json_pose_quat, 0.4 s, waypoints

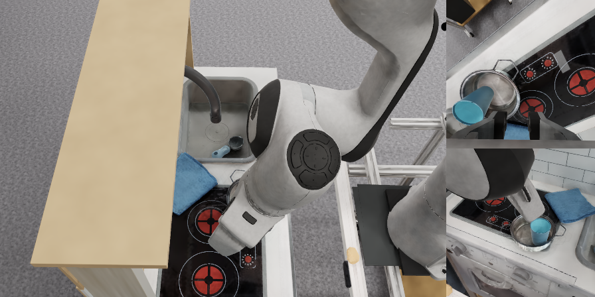R 348 -6 84, 26 -21 -94, 57 82 -3, 22. Camera 379 326 783, 1 -55 -84, -100 -2 0
{"arm": {"position": [0.348, -0.006, 0.084], "rotation": [0.157, 0.294, 0.941, -0.065], "gripper": 0.022}}

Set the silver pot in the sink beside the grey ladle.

{"arm": {"position": [0.349, -0.007, 0.060], "rotation": [0.142, 0.263, 0.953, -0.050], "gripper": 0.024}}
